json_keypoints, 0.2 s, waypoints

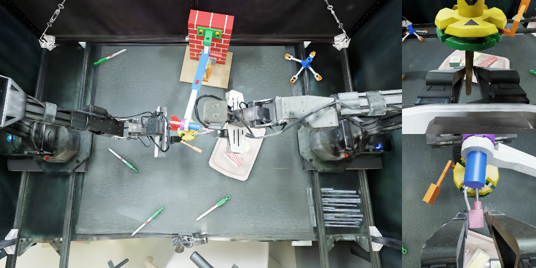R 0 -43 243, 3 64 -77, 100 -3 2, 15. L 12 14 140, -1 -96 -27, -100 2 -4, 10. Camera -165 -10 877, 23 -1 -97, -1 -100 1
{"right": {"points": [-4.1, -120.4, 334.8, -17.5, -43.0, 242.3, 17.6, -43.9, 243.1]}, "left": {"points": [12.9, 129.1, 172.7, -2.7, 13.8, 139.7, 26.9, 13.3, 141.1]}}

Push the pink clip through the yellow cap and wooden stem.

{"right": {"points": [0.5, -122.3, 335.7, -6.3, -45.2, 243.5, 13.7, -45.4, 244.0]}, "left": {"points": [10.8, 128.8, 173.5, -1.0, 13.5, 140.9, 19.0, 12.9, 141.9]}}
